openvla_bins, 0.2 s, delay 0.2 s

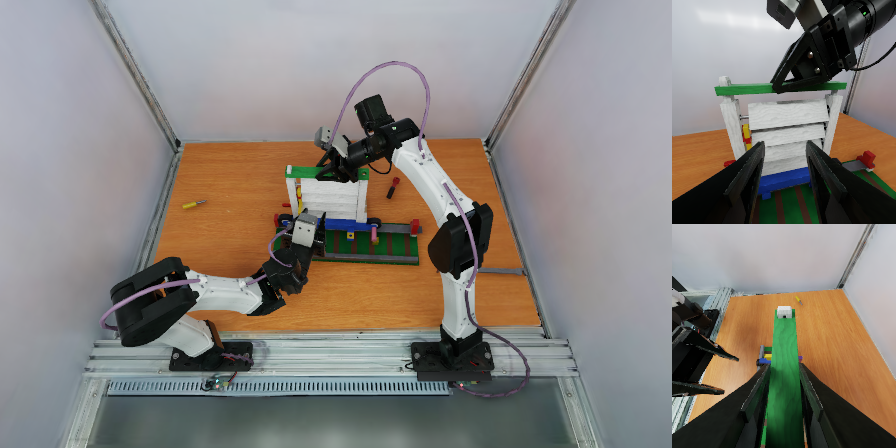R -36 -130 857, -82 28 49, 4 -84 54, 28. L -54 -20 852, 27 -84 47, 96 24 -12, 43. Camera 944, 0 -52 -85

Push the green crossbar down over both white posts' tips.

128 131 132 128 128 128 46 128 128 128 128 128 128 120
